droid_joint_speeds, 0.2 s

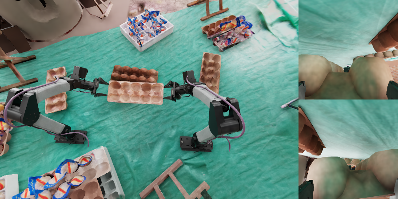R joints 14 95 51 -23 -49 111, 297 -196 109, 8 80 -60, -99 -1 -15, 70. L joints -14 94 51 -20 49 -109, 300 193 108, 10 -80 -60, 98 -2 20, 70. Camera -67 -127 888, 37 4 -93, 6 -100 -2

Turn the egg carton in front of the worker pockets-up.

[0.16, 0.25, 0.29, -0.32, 0.34, 0.10, 0.22, -0.17, 0.23, 0.26, -0.27, -0.35, -0.12, 0.22]
